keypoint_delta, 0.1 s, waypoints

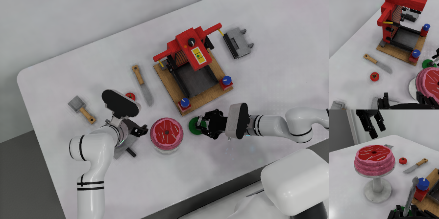R 116 1357 279, -72 67 18, 23 0 97, 24. L -86 1256 264, 22 91 36, 84 0 -54, 63. Camera 1420, 0 97 23, 100 0 0

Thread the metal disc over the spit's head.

R500500500499500496501500504 L446560469509496500501498504
